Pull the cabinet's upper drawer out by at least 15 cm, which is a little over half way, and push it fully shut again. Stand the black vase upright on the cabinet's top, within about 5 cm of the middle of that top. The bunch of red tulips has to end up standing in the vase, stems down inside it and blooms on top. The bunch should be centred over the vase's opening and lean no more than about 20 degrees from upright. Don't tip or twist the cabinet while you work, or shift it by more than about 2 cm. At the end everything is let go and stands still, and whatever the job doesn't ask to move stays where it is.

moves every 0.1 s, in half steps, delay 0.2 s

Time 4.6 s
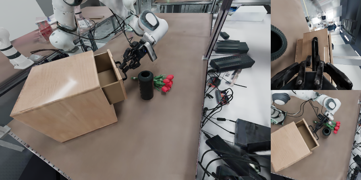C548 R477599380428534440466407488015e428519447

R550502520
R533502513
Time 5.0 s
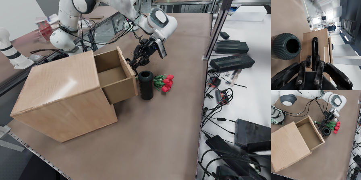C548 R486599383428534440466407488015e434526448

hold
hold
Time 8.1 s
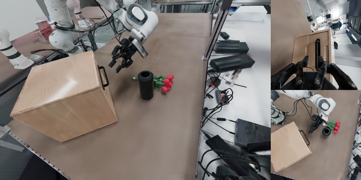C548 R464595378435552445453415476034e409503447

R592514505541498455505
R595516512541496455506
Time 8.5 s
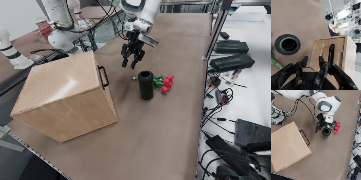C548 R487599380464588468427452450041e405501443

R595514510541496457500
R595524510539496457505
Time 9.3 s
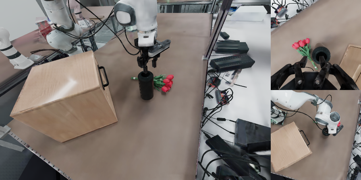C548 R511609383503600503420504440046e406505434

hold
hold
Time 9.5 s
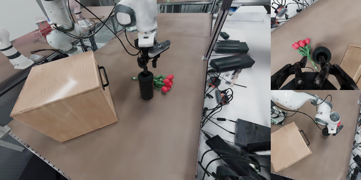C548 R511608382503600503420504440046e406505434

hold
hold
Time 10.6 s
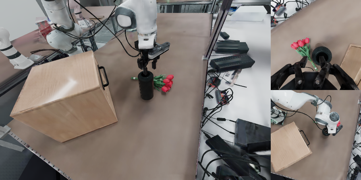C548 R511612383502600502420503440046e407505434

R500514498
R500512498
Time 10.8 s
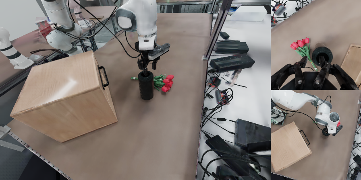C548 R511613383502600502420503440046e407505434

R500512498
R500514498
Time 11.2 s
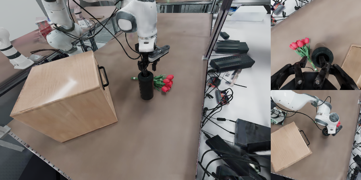C548 R511616383502600502420503440046e408506434

R500512498
R500512498
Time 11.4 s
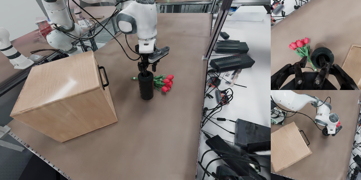C548 R511617383502600502420503440046e408506434

R502512498
R502510498
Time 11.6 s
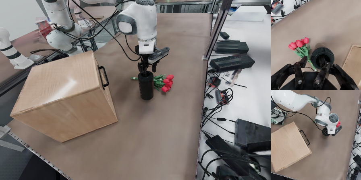C548 R511618383502600502420503440046e409506433

R500506498498500500460
R500502498498500500460
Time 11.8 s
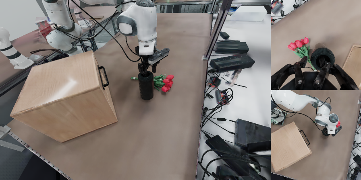C548 R511619383502600502420503440045e409507433

R500500500500502500460
R500500500500502500464
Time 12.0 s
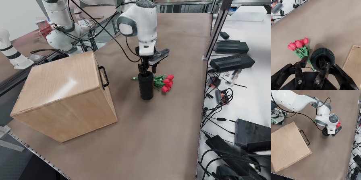C548 R511619383502600502420503440037e409507433

R500500500500500500471
R500500500500500500477
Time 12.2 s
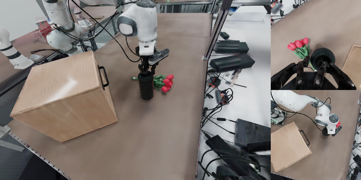C548 R511619383502600502420503440023e409507433

R500500500500500500477
R500500500500500500477
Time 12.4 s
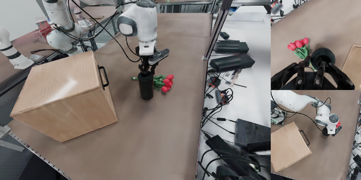C548 R511619383502600502420503440023e409507433

R500478500
R500456500
R488414504
R477390508
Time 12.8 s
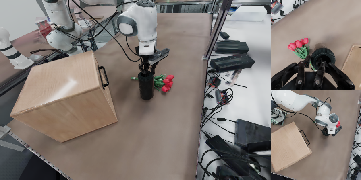C548 R511614383502600502420503440023e407505434

R452378516
R439380520
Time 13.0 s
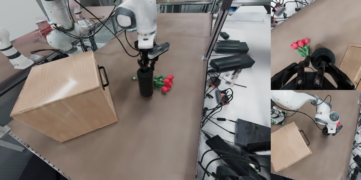C548 R507601384502600502420503440023e402501437

R429382522
R429382522
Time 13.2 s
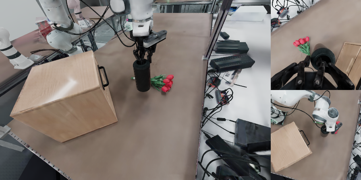C548 R501589386502600502420503440023e395497442

R431382522
R431382522
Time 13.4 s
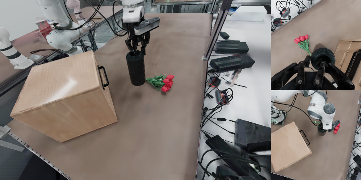C548 R493576388502600502420503440023e387494446

R430382518
R425384515
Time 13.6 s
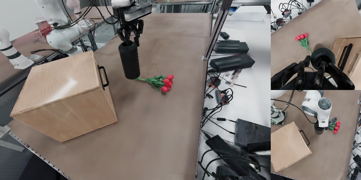C548 R488567390502600502420503440023e382492449

R418390508
R413392502
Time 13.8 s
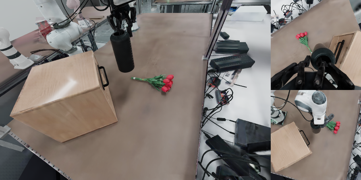C548 R480554392502600502420503440023e376491453

R405402490
R399410478
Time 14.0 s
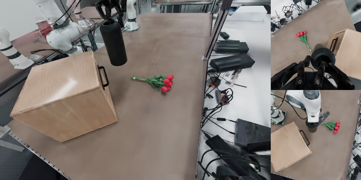C548 R468541392502600502420503440023e369490456

R390430462
R387442452
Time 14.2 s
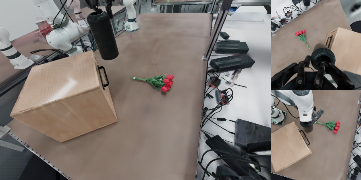C548 R460534390502600502420503440023e366490458

R384466438
R387482428
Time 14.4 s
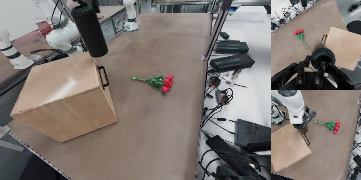C548 R447528385502600502420503440023e362490459

R387494422
R389498421
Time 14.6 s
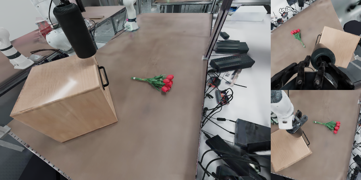C548 R432526375502600502420503440023e359490460

R392502427
R397504430
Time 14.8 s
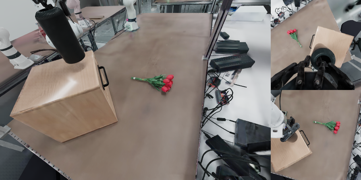C548 R423526369502600502420503440023e358491459

R436530454
R474552476
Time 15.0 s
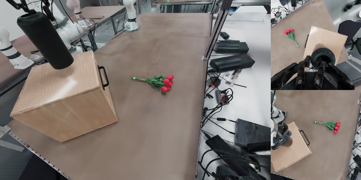C548 R410527361502600503420503440023e356491459

R501554496
R500534498
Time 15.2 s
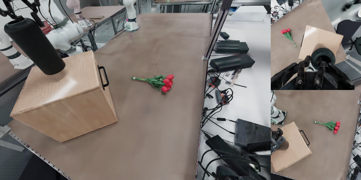C548 R408534359502600503420503440023e355491459

R498512498
R500510498
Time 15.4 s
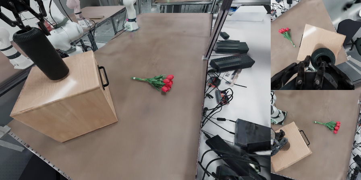C548 R408537359502600503420503440023e354491460

R500504498
R500504498
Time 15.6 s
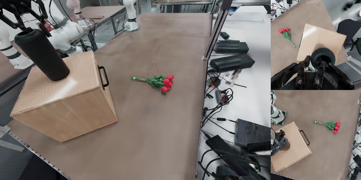C548 R408537359502600502420503440023e354491461

R500504498
R500504498
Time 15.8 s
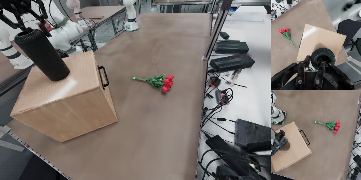C548 R408537359503600502420503440023e354491461

R500504498
R500504498
R500504498
R500504498
R499504496
R499504496500502500521
R499504496500502500521
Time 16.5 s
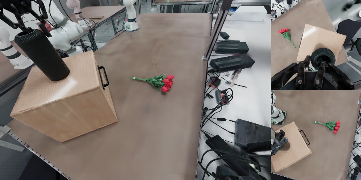C548 R408537359503600502420503440023e354491461

R498504498500500500521
R500500500500500500515
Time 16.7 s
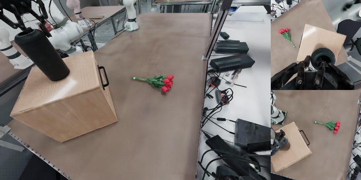C548 R408538359502600502419503441029e354491461

R500496500500500500508
hold
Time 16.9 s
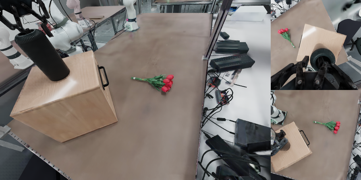C548 R408538359502600502420503441043e354491461

R500474500
R500452500
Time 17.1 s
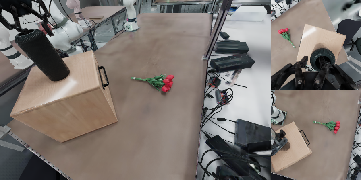C548 R408538359502600502420503441044e354491461

R509420507
R520408511502496502500
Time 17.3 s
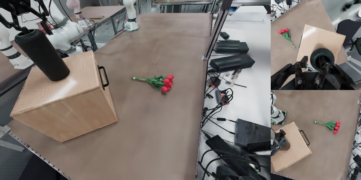C548 R408532359502600501419503441044e355491460

R557474525505492505500
R587552538507490507500
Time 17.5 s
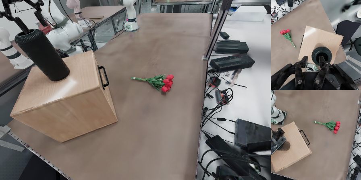C548 R411524360502600502421502439044e358491457

R604600541505490507500
R596588541503488506500
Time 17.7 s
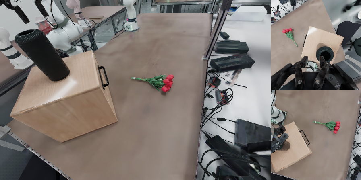C548 R421532365498600505423501436044e360490456

R590578542505488505504
R594584541505490507505
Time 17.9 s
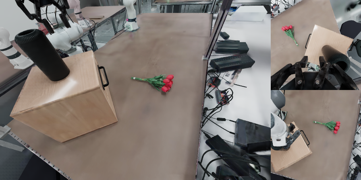C548 R431541369495600506426500432044e362490456

R596588539505490507505
R594584541505490505500
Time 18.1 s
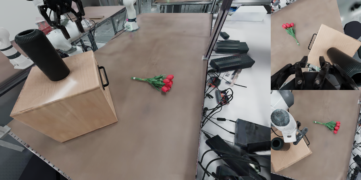C548 R439548372492599507428500430048e365490455

R594582539505490505500
R594582539505490505500
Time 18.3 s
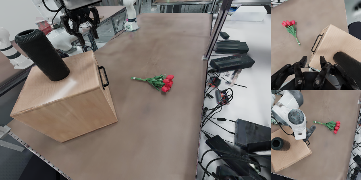C548 R451560378489599509432499426049e371490452

R596584541505490507500
R596582541505490505500
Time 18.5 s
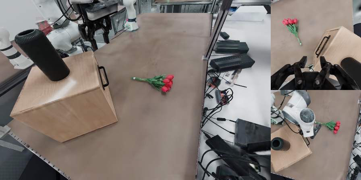C548 R461569382486598510435499424050e377491449

R596582539505490505500
R594584539507490507500
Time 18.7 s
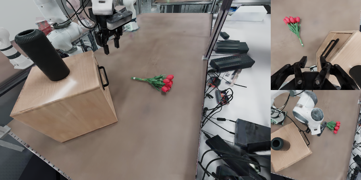C548 R468576386484598511438498422050e383493446

R593586537507490507505
R595588537505490507505
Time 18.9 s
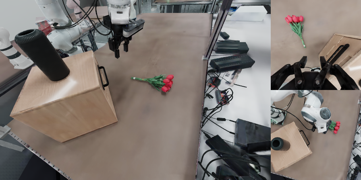C548 R480589391480597513442499418050e394497442

R591588535505488507505
R587588536505488507500
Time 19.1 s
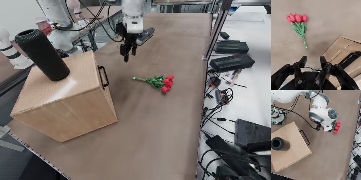C548 R490599395476596514446499416055e403501439

R584594531505490507500
R582598531505490507500
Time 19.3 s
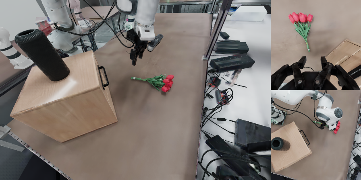C548 R499609399473595514450499413056e413508437

R578602530505490507500
R574602528505490507500
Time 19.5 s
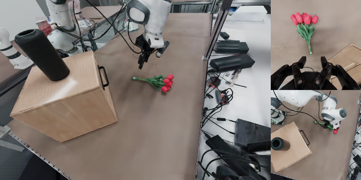C548 R505618402471595515453499412056e420514435

R558578521503492506500
R545556515503492504500
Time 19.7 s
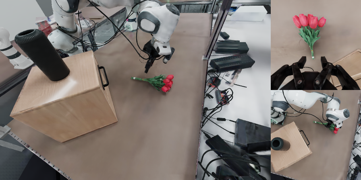C548 R512629405468593515456500410056e428524434

R521518507
R506500501
